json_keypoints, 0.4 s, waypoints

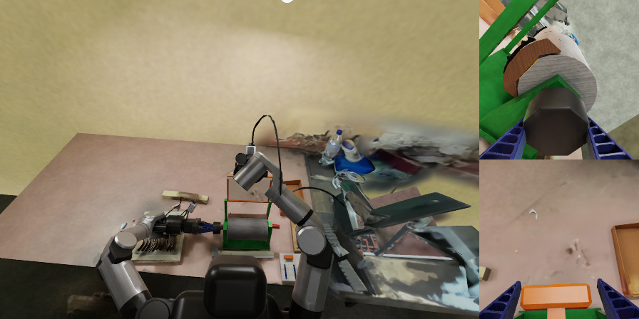R 557 -79 330, 68 -1 -73, -1 -100 1, 73. L 405 72 105, 1 -100 0, -67 0 74, 54. Camera -91 -22 1077, 70 -1 -71, 2 -100 3
{"right": {"points": [475.5, -77.1, 417.4, 557.7, -31.8, 329.2, 556.8, -125.2, 329.9]}, "left": {"points": [404.4, 191.7, 104.8, 380.0, 71.7, 132.7, 430.0, 71.7, 78.0]}}

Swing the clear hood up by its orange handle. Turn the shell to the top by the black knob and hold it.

{"right": {"points": [445.9, -75.4, 451.2, 528.4, -28.7, 363.8, 527.9, -123.0, 363.8]}, "left": {"points": [404.6, 191.8, 104.8, 388.5, 71.8, 123.8, 422.0, 71.8, 87.0]}}
